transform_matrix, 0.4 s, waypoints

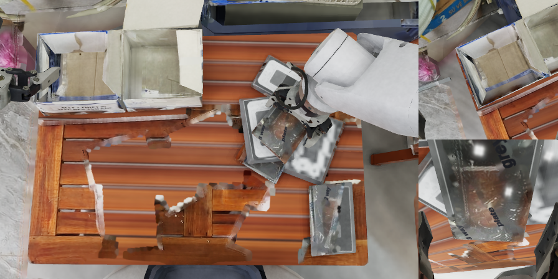R 431 -102 58, -4 17 -98, -55 -82 -12, 98. L 455 339 249, 78 -23 -59, -29 -96 -1, 126. Camera 166 31 988, 23 2 -97, 7 -100 0
right matrix: 0.832 -0.553 -0.037 0.431 -0.540 -0.824 0.171 -0.102 -0.125 -0.123 -0.984 0.058; gripper: 0.098
left matrix: 0.559 -0.289 0.777 0.455 -0.176 -0.957 -0.229 0.339 0.810 -0.009 -0.586 0.249; gripper: 0.126

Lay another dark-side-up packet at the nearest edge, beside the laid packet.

right matrix: 0.832 -0.553 -0.041 0.426 -0.539 -0.824 0.178 -0.099 -0.132 -0.125 -0.983 0.045
